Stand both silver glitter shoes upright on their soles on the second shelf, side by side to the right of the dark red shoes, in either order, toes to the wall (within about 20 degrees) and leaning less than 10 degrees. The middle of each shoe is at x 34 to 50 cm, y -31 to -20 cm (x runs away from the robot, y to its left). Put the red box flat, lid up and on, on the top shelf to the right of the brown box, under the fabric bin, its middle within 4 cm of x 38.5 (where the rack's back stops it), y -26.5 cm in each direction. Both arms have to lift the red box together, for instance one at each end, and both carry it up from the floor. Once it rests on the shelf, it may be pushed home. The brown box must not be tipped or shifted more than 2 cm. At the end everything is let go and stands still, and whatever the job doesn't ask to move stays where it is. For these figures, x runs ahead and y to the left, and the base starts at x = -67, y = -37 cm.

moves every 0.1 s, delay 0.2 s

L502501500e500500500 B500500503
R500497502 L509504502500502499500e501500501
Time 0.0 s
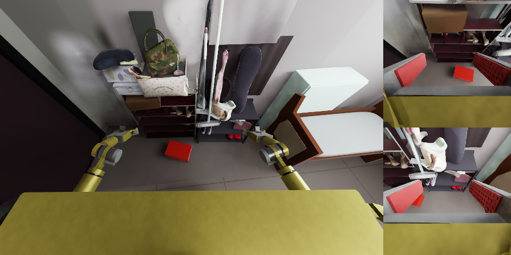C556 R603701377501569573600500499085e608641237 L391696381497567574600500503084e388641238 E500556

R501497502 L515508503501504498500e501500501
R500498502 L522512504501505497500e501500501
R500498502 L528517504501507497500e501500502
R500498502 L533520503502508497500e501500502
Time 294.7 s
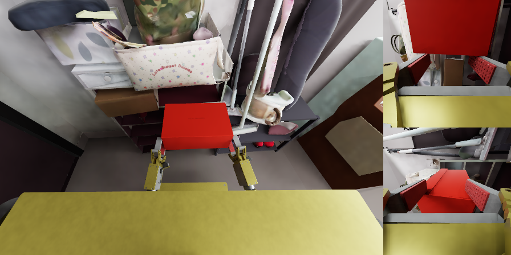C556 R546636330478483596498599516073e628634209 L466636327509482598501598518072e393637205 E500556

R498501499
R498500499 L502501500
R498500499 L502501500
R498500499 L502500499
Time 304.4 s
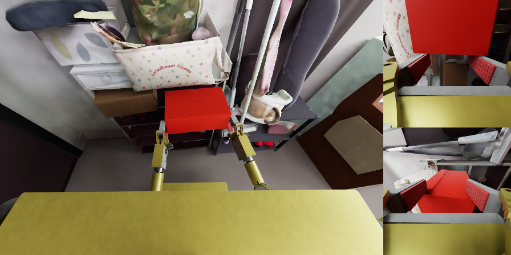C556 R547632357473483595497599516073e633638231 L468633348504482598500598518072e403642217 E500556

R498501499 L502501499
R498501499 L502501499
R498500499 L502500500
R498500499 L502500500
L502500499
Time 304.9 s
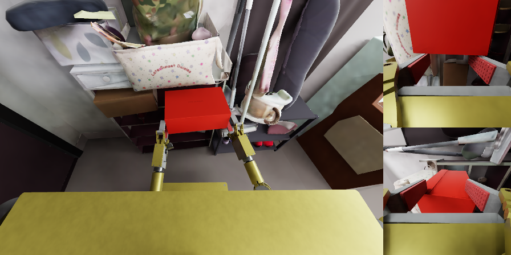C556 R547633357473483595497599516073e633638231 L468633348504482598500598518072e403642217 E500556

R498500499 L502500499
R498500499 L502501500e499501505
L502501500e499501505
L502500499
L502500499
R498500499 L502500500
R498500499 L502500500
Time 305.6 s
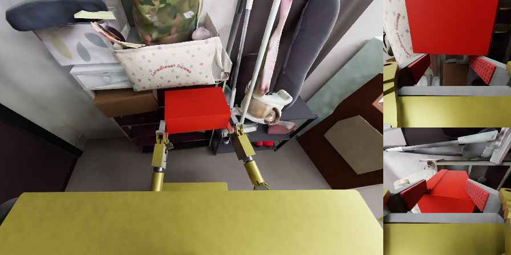C556 R547633358473483595497599516073e632638232 L468633349504482598500598518072e403642219 E500556

R497500505 L502500505
R497500511 L501500511
R497500513 L500500513
R496500513 L500500513
R497499513 L501500513
R497499513 L501499514
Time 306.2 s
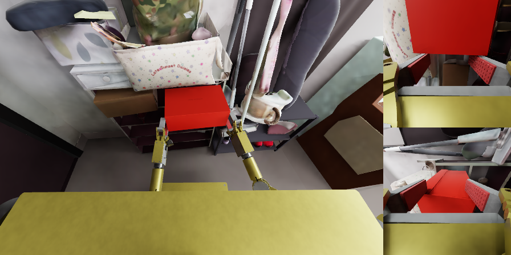C556 R547633363473484595497599516073e631638235 L467633353504482598500598518072e403643221 E500556

R497499510 L500499511e497503515
R497499510 L500500511e496503516
R497500512 L502500512
R496500513 L501499513
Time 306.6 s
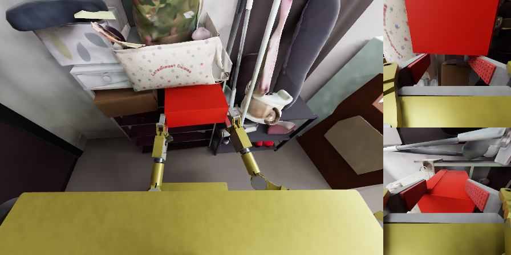C556 R546633369473484595497599516073e629639239 L467633360504482598500598518072e403643227 E500556

R496499513 L500499514
R497499513e500500514 L500500513
R497499513e500499514 L501500513e497502518
R496499510 L501499511e496501517
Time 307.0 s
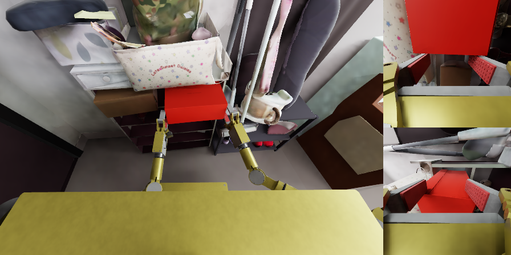C556 R545633374473484595497599516073e628640243 L466633365504482598500598518072e403644231 E500556

R497500510 L501499510
R497501512 L500500512
R497500513 L501500514
R497499513 L501500514
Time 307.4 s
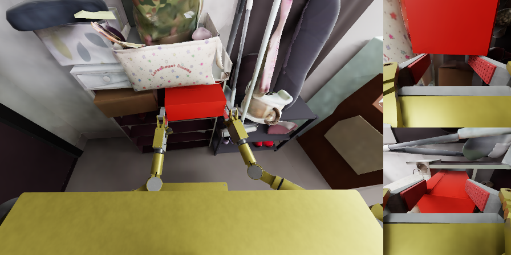C556 R545633380473484595497599516073e627640249 L466633371504482598500598518072e402644238 E500556

R496499513 L500499513e497500518
R497500508 L500499508e496500515
R497500508499499501500 L502499508
R497501510 L501501511
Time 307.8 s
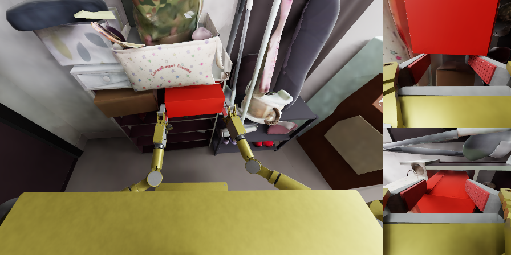C556 R544633385473484595497599516073e625639253 L465633376504482598500598518072e402644242 E500556

R497500510 L500500511499500499500
R497500510 L501500510
R497500509 L501500509e496499515
R497500507 L501500508e494499515
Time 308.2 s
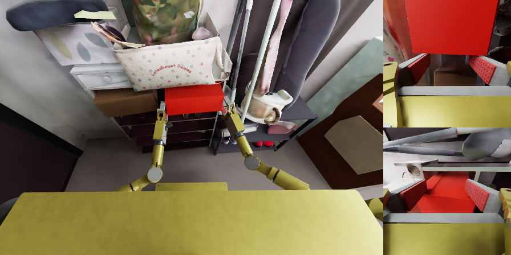C556 R544633389473484595496599515073e624639255 L464633380503483598500598517072e401644246 E500556

R497500505 L502499506
R498500505 L501500505
R498500505 L501500505
R497500505 L501500505
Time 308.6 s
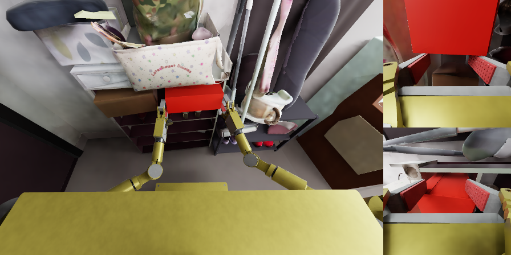C556 R543633392473484595497599515073e623639258 L464633383503483598500598517072e401644250 E500556

R497500504 L501500505
R498500504 L501500505
R498500504 L502500504e497499509
R498500503 L501500503e496499509
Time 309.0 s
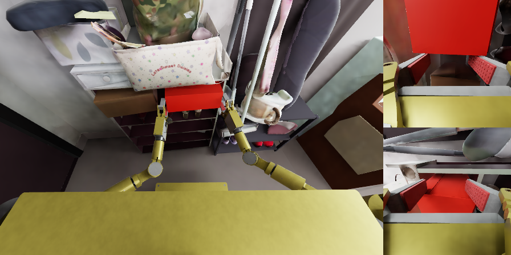C556 R543634394473484595497599515073e623639260 L464634385503483598500599517072e400643252 E500556

R498500502 L502499503
R497500502 L502500503
R497500502 L501500502
R498500502 L501500502
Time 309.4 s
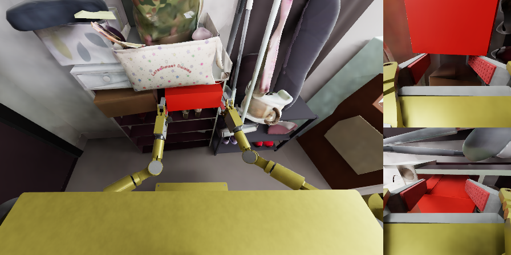C556 R543633396473484595497599515073e623638261 L464634387503483598500598517072e400643254 E500556

R498501502 L501500502
R498500502 L502500502
R498500501 L502500502
R498500501 L501500502
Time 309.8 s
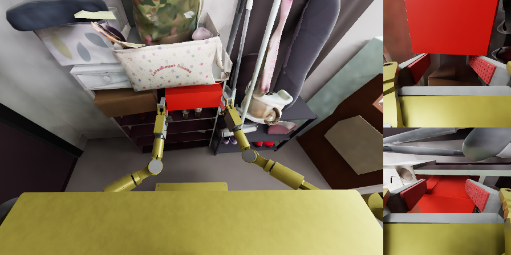C556 R543634397473484595496599515073e622638262 L464634388503483598500598517072e400643255 E500556

R497500502 L501500502
R497500502 L501500502
R498500501 L501500502
R498500501 L502500502
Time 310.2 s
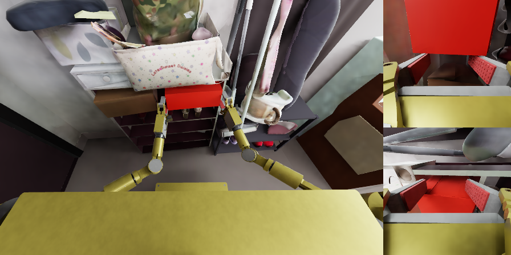C556 R543634398473484595496599515073e622638263 L463634389503483598500598517072e400643256 E500556

R498500501 L502500502
Le497499505
R498500500 Le497499505
L502499499
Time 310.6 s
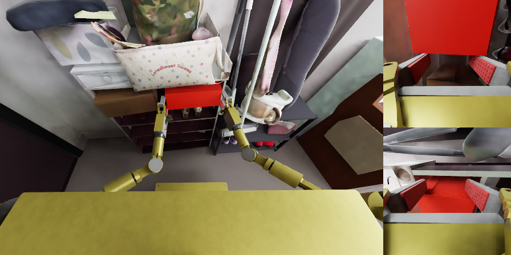C556 R543634398473484595496599515073e622638263 L463634389503483598500599517072e400643257 E500556

R498500499
R498500499
R498500499
R498500499
R498500499
R498500499
hold
R498500499
R498500499 L502501500
R498500500
R498501500499499500500 L502503500
R498503499 L502505500499500498500
R498503499499500500500 L502505499
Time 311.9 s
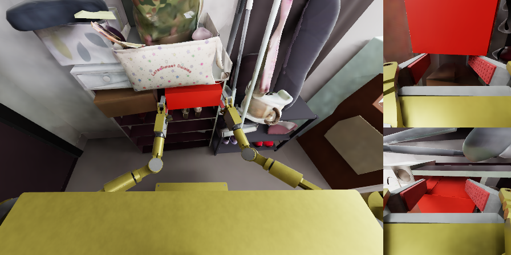C556 R543634399472485595497599515073e622638263 L463634389503483598501599517072e399642257 E500556

R498503499 L501505499499501498500
R498501499 L501503500
R498501499499499500500 L502502500
R498502499 L502503499
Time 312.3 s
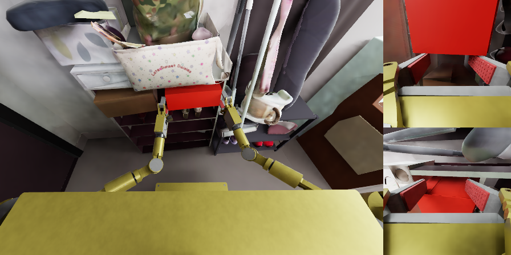C556 R543634399473486595498599514073e622638263 L463636390503484599502599516072e399642258 E500556

R498502499 L501503499
R498502499 L501502500
R499501499 L500501500
R501500500 L499501499
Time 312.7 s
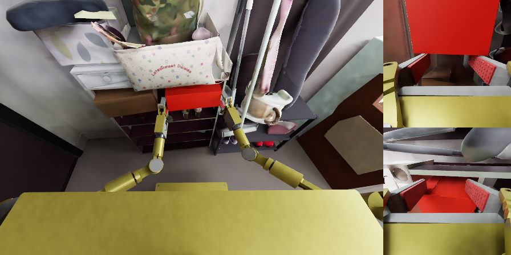C556 R543635399472486595499599514073e622638263 L463637389503484599502599516072e399642258 E500556

hold
R501500499 L499500500
R501500499 L498500500
R501500500 L498500499
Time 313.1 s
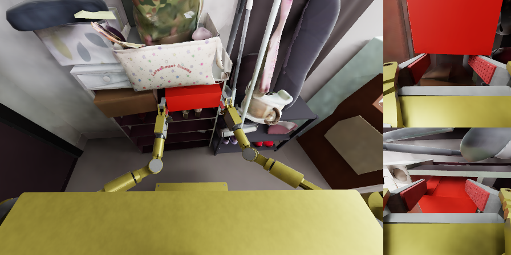C556 R543635398472486595498599514073e622638263 L463637389504484599503599516072e399642258 E500556

R502500500 L498500499
R502500500 L498501500
R502500500 L498501500
R502500500 L498500500
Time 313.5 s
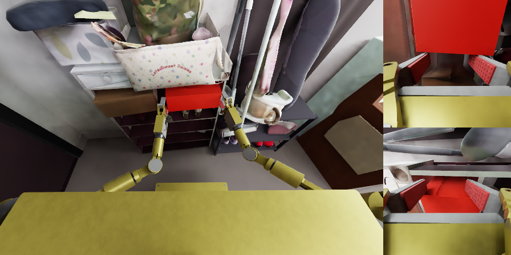C556 R543635398471486595497599513073e623638263 L463636389504484599503599516072e398642257 E500556

R502500501 L498500500
R502501500 L498500499
R502500500 L498500499
R502500500 L498501500
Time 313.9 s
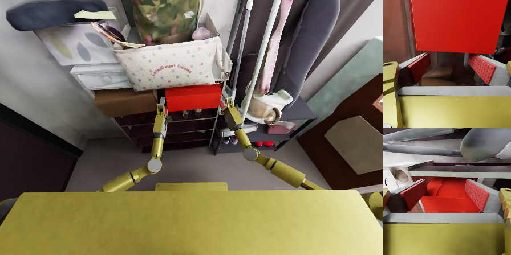C556 R544635398471486595497599513073e624637263 L463636389504483599503599516072e397642257 E500556

R503500500 L497501500
hold
hold
hold
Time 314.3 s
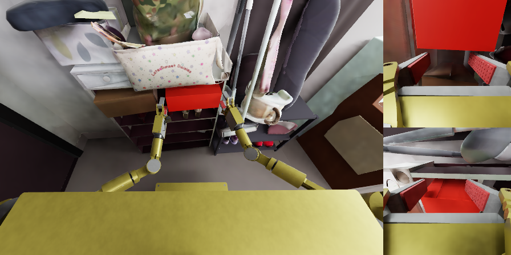C556 R545635398471486595497599514073e624637262 L462636389504483599503599516072e397643257 E500556

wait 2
R500501494499500500490 L500500495499500500500
R501501488499500500490 L501500489
R502501487500500500493 L501501487499500501500
R502501487 L500501487498500502500
R502501486 L500500487
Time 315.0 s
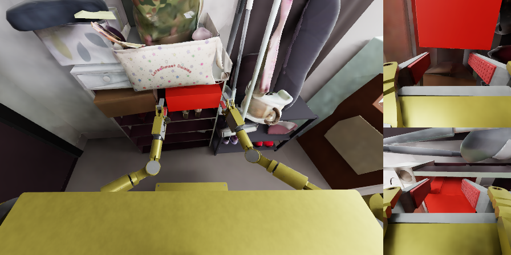C556 R545635394471487595497599513060e626638259 L462636385504485599502599515072e396643253 E500556

R502502486 L501501487
R501502490 L501501491499500501500
R500502491500500499500 L497501491
R500503489500500497500 L494500489499500501500
